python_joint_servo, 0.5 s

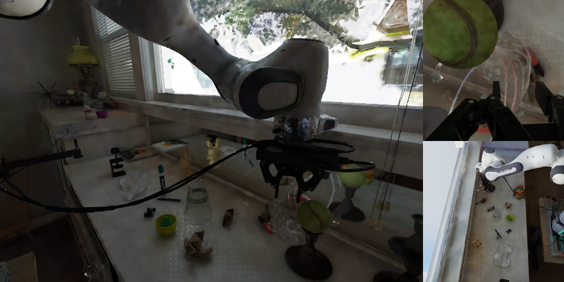R joints -20 24 -1 -101 11 132 -52, 643 -226 120, 16 9 -98, -42 91 1, 45. Camera 208 -444 396, 63 72 -28, 75 -66 -2
arm.servo_j([-0.352, 0.426, -0.026, -1.766, 0.183, 2.304, -0.911])
arm.gripper.move(0.045)

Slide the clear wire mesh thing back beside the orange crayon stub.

arm.servo_j([-0.363, 0.407, 0.000, -1.796, 0.251, 2.310, -0.916])
arm.gripper.move(0.022)
